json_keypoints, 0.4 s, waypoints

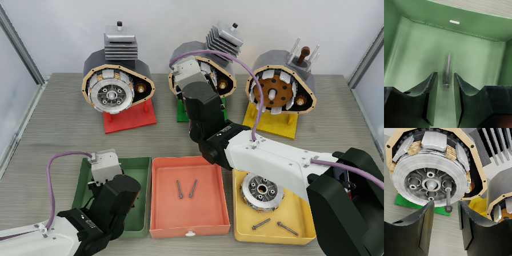R 511 -28 189, 98 4 -20, 12 -90 42, 32. L 301 200 41, 82 22 -53, 27 -96 1, 23. Camera 4 0 709, 60 1 -80, 2 -100 0
{"right": {"points": [393.7, -33.2, 212.7, 507.9, -4.5, 177.7, 514.4, -51.8, 199.5]}, "left": {"points": [202.5, 173.3, 104.5, 306.2, 179.5, 40.7, 294.9, 220.5, 40.5]}}

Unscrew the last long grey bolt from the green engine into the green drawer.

{"right": {"points": [393.7, -33.2, 212.7, 509.9, -19.1, 184.4, 512.4, -37.2, 192.7]}, "left": {"points": [193.9, 171.4, 129.5, 297.7, 176.4, 65.8, 286.5, 218.3, 65.5]}}
